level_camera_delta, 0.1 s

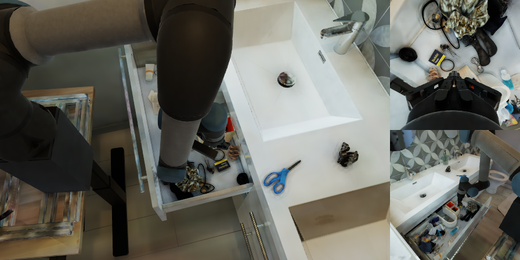R 62 967 429, 4 99 14, -88 -3 48, 1. Camera 787, 0 89 45, 100 0 0

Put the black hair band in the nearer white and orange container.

R500502500499498500501
